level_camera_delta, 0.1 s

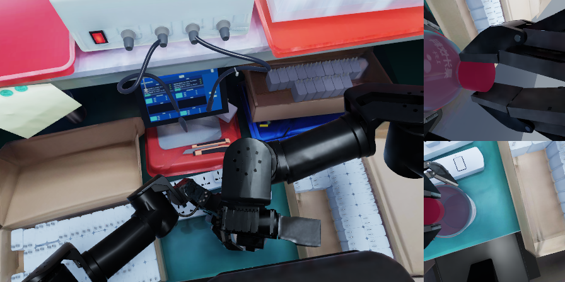R 99 714 37, 17 99 -3, -15 0 -99, 31. L 103 797 36, 79 36 -49, -53 0 -85, 90. Camera 918, 0 94 35, 100 0 0

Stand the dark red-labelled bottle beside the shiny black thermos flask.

R500503499500501500469 L500500500500500500460
